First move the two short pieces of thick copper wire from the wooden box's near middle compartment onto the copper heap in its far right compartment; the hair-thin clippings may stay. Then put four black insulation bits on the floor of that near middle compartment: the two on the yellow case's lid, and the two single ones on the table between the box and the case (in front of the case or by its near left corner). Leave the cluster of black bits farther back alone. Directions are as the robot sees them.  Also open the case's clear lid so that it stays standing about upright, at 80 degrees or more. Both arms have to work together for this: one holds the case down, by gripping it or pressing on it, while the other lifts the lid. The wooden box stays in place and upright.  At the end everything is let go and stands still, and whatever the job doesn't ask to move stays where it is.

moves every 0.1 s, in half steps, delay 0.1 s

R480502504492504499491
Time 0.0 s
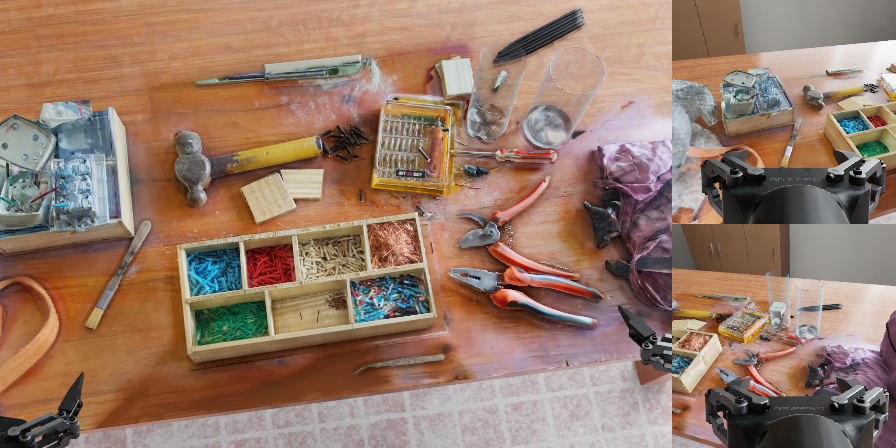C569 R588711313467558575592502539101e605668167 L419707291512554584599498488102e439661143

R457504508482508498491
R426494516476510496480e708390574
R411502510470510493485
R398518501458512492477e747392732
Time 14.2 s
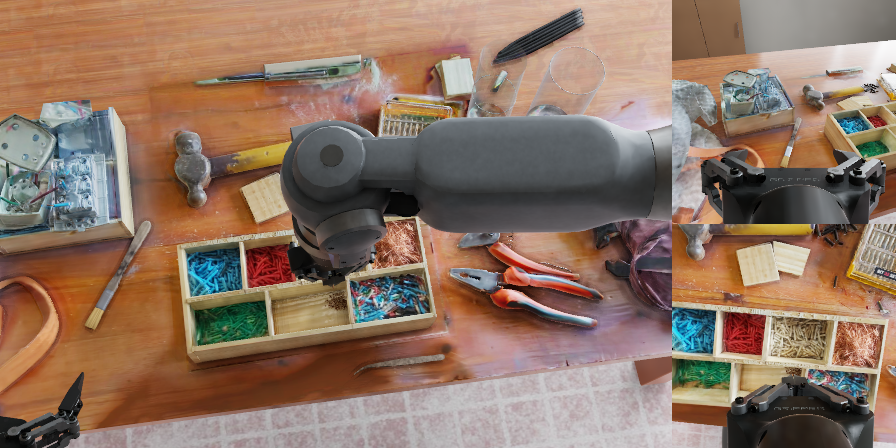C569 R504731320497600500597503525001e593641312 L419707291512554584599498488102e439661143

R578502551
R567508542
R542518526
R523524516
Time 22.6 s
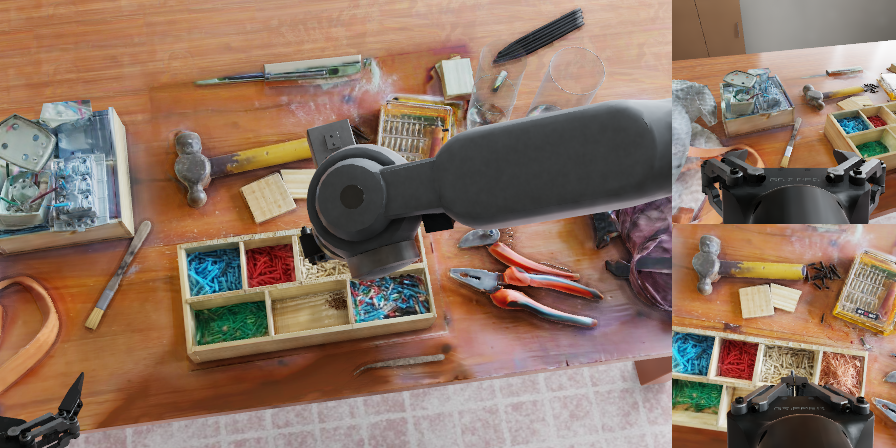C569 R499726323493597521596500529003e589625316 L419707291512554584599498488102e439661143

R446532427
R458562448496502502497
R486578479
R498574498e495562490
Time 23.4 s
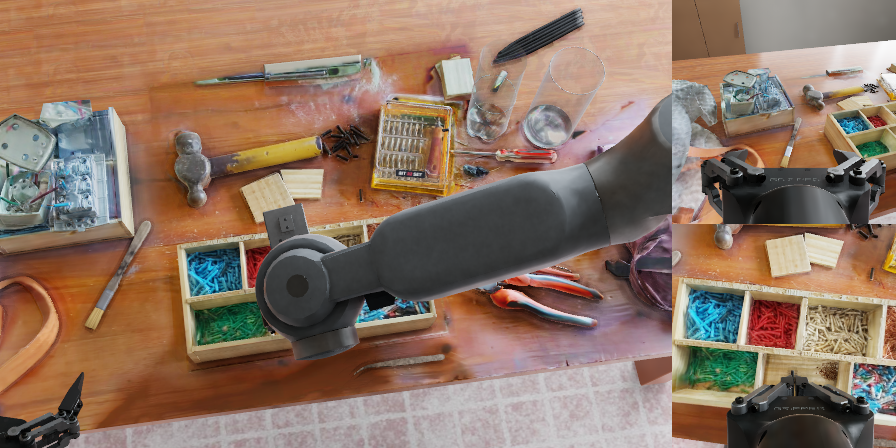C569 R491745312493598519596502527003e580642315 L419707291512554584599498488102e439661143

R502506504500500500514
R502504502500500500509
R500502504500500500507
R500502504
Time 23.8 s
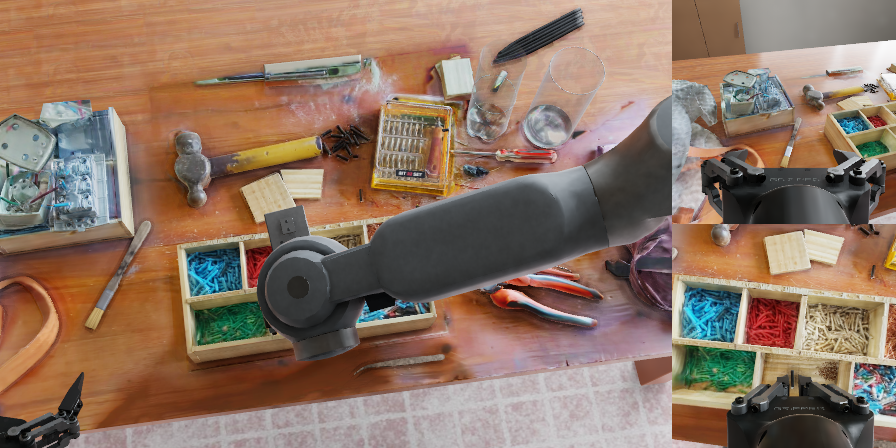C569 R491745312493598519596502528012e580642315 L419707291512554584599498488102e439661143

hold
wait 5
R500480498
R498460498
R503432508500514500500
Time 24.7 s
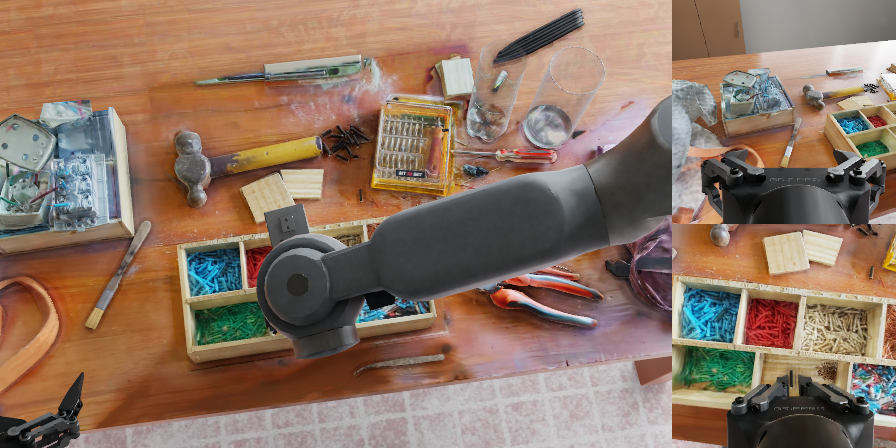C569 R491742312493598518596501527012e581641315 L419707291512554584599498488102e439661143

R512418521500528502500
R532438551500540502500
R552466575500546502500e551500490
R565488588500552500500e555510487
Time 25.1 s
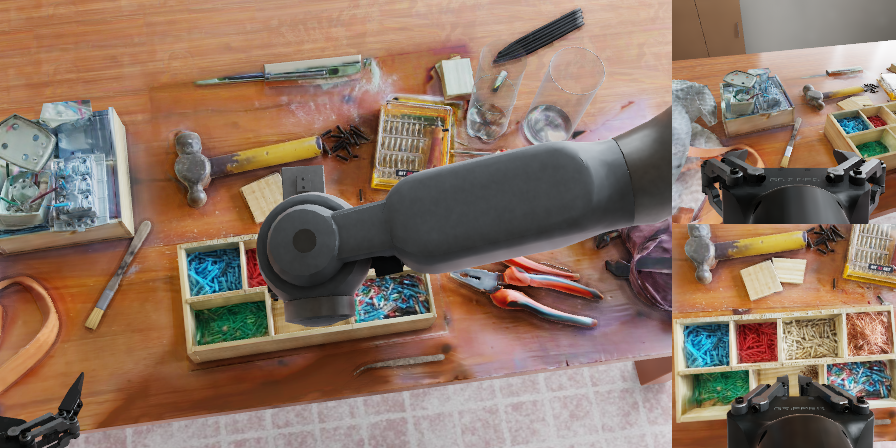C569 R498730320498598519600502502012e586637315 L419707291512554584599498488102e439661143

R567498588498552502500
R567500586498552502500
R567498590498554500500
R565498588496552500500
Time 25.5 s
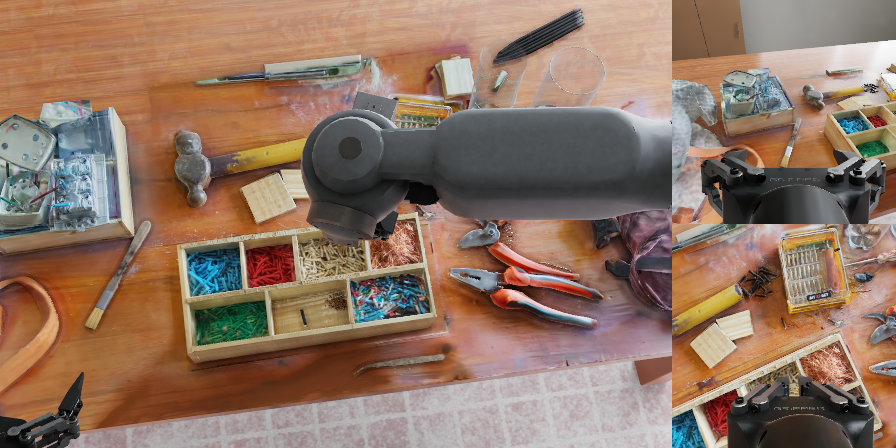C569 R513730339505598517592502461012e595640312 L419707291512554584599498488102e439661143

R567500590498552502500e525524486
R571500590498554502500e521530486
R567502584496554502500
R565506586498548500500
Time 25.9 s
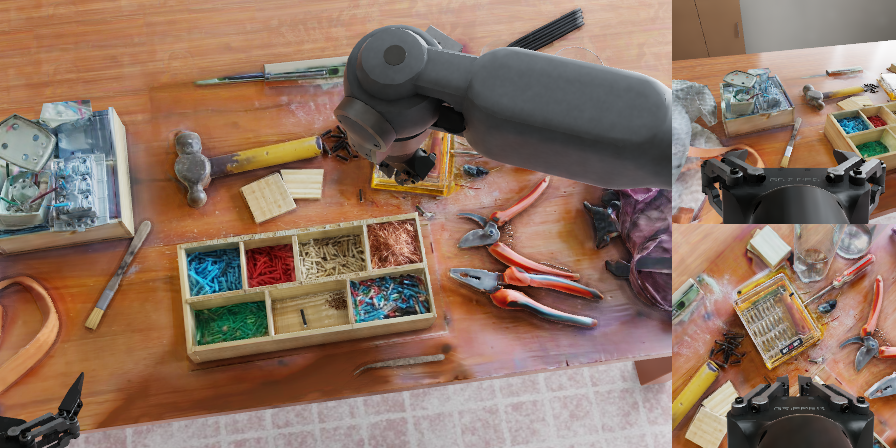C569 R524730355509599513575502433012e599642310 L419707291512554584599498488102e439661143

R565514586498542500500
R556522573498524500500e497532492
R547524562500508500500e497536490
R527526536
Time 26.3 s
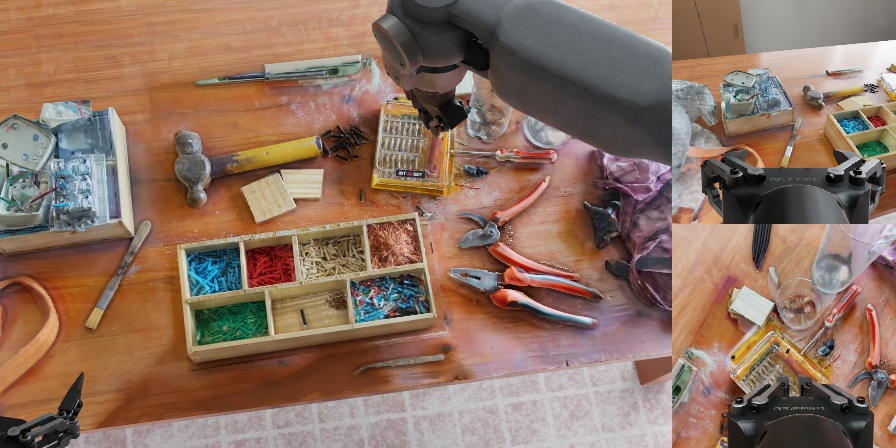C569 R536734370511599511562501422012e598645309 L419707291512554584599498488102e439661143

R520518528
R509508513
R502502504
hold
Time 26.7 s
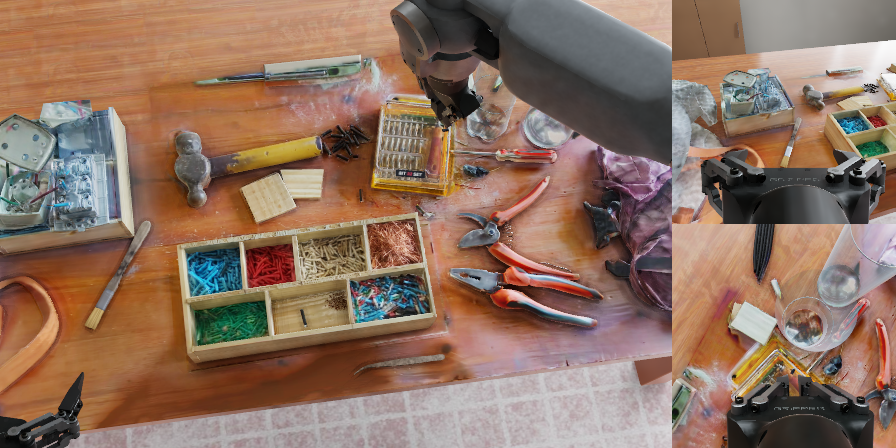C569 R539736373511599510561501421012e598648309 L419707291512554584599498488102e439661143

hold
R500512500
R504526500
R506530501
R506526501
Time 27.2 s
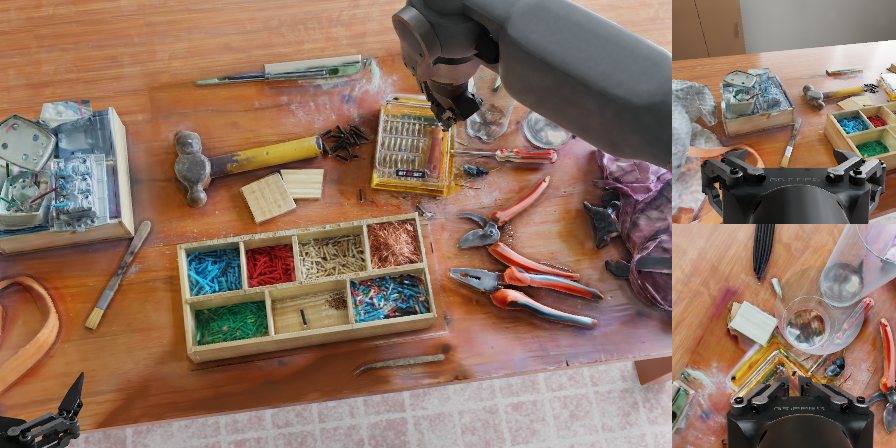C569 R539741374511599511561502421012e598650308 L419707291512554584599498488102e439661143

R502520500e495524492
R502516498e497526492
R496508496498500502488
R498506496498500502488
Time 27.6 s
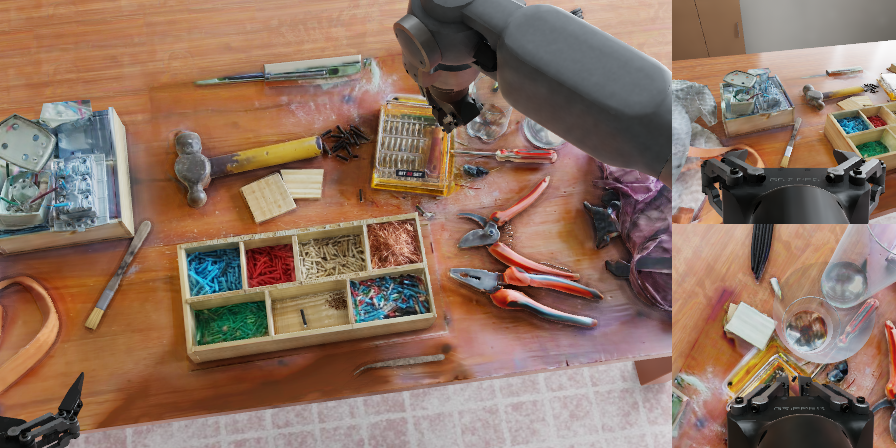C569 R540742374511599511561502421006e597652307 L419707291512554584599498488102e439661143

R498504496500500500494
R498504496
R498504496
R500504496
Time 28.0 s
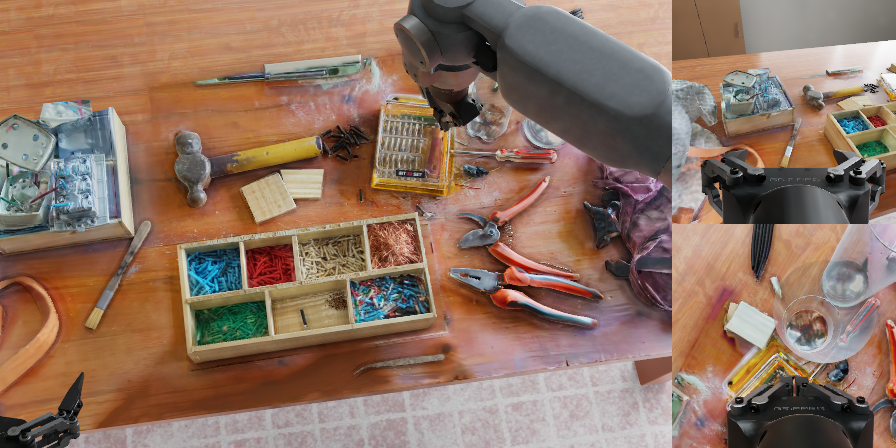C569 R540743374511599511561502421004e597652307 L419707291512554584599498488102e439661143

R500494496
R500484496
R500464500
R500448504
R497462506
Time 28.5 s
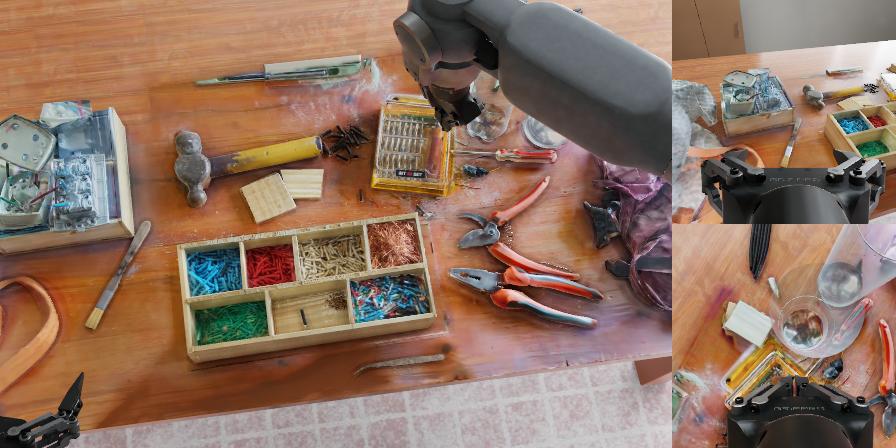C569 R540738373512599510562501421004e598651308 L419707291512554584599498488102e439661143

R498482504
R500494502
R502496502
R502496502
R502496502
R502496502
R502496502
R500496502
R500496502
hold
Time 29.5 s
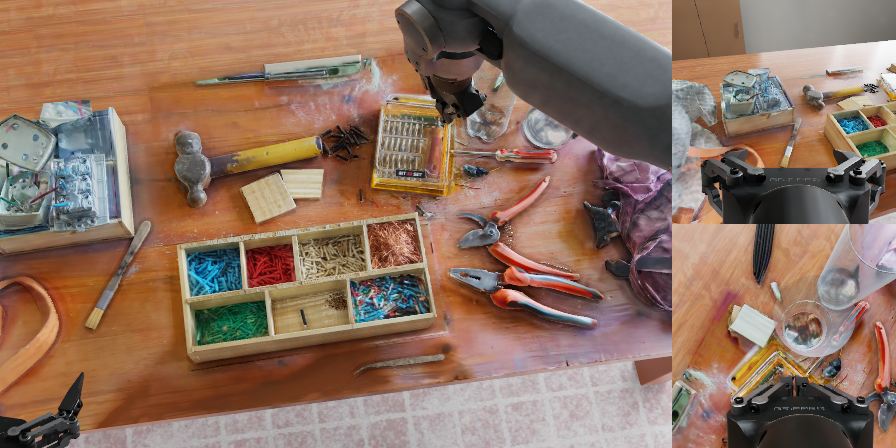C569 R540736374511599511561502421004e599650308 L419707291512554584599498488102e439661143

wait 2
R487490483
R477480464
R457474440500484500496
R446474425500470500496
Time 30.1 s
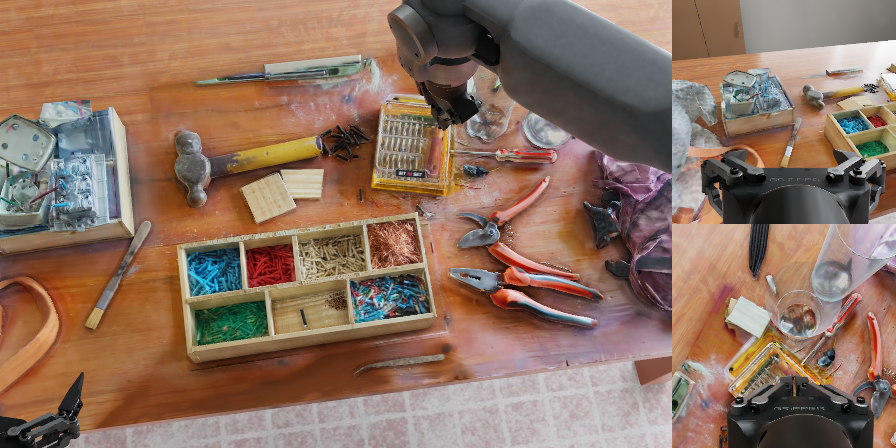C569 R536732367511599511564501423004e599649308 L419707291512554584599498488102e439661143

R437484410500462500496
R436492402500458500496
R436500398500456500496
R434500398500456500496
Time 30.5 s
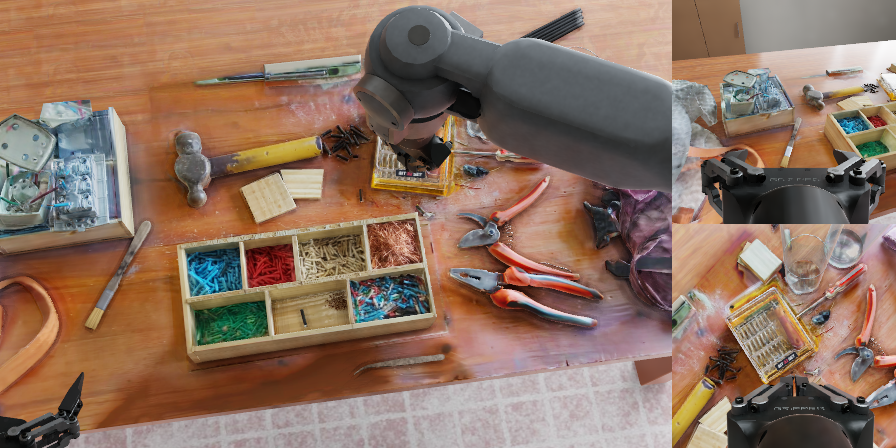C569 R523730349507599513582502443004e600646308 L419707291512554584599498488102e439661143

R432502398500456500496
R431502396500454500496
R433502396500454500496
R433502396500456500496e456486518
